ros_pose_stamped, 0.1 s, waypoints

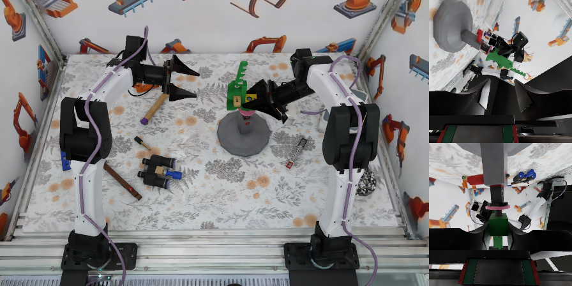R 404 -105 183, -5 83 -56, -100 -2 6, 35. L 444 51 211, 1 -98 -20, 52 -17 84, 59. Camera -177 -3 948, 50 -1 -87, 0 -100 1
right_pose: {position: {x: 0.4043, y: -0.1055, z: 0.1826}, orientation: {x: -0.622, y: 0.628, z: 0.351, w: 0.309}}
right_gripper: {position: 0.0351}
left_pose: {position: {x: 0.4443, y: 0.0508, z: 0.2108}, orientation: {x: 0.745, y: 0.210, z: -0.166, w: 0.611}}
left_gripper: {position: 0.0593}

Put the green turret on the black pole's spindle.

right_pose: {position: {x: 0.4044, y: -0.1054, z: 0.1746}, orientation: {x: -0.626, y: 0.626, z: 0.347, w: 0.310}}
right_gripper: {position: 0.0000}
left_pose: {position: {x: 0.4437, y: 0.0507, z: 0.2112}, orientation: {x: 0.746, y: 0.207, z: -0.165, w: 0.611}}
left_gripper: {position: 0.0599}
